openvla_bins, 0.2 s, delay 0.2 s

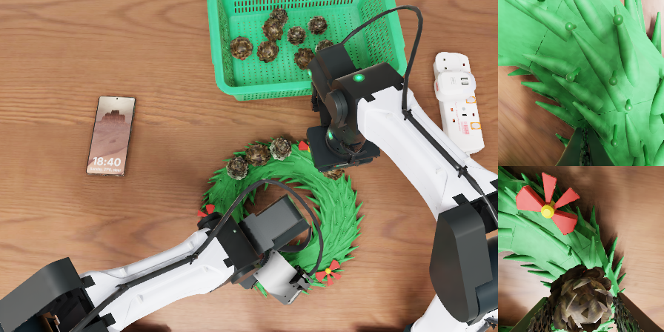R 144 -6 858, -1 35 94, 98 -18 7, 38. L 24 146 853, 21 18 96, -64 77 0, 0. Camera 899, 1 -32 -95

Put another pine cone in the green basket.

115 96 119 141 122 148 0 128 128 128 128 128 128 0
